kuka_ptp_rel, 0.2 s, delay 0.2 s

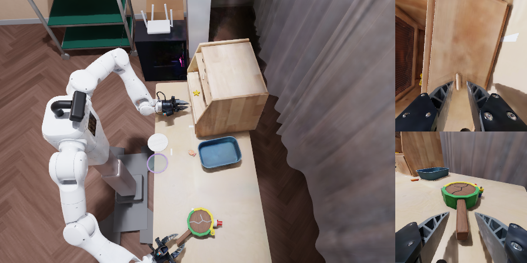R joints -97 -43 107 -52 29 -13 69, 400 -482 52, 75 54 -38, 58 -82 0, 51. L joints 33 -29 27 -97 -24 24 59, 490 303 84, 98 4 -17, -16 -19 -97, 25. Camera 472 -586 1431, 5 46 -89, 100 -9 1

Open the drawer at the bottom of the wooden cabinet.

R: GRIP(50.2)
L: PTP_REL {A1 -0.28, A2 -0.51, A3 -0.20, A4 0.99, A5 -0.12, A6 -0.39, A7 -0.63}
L: GRIP(23.6)
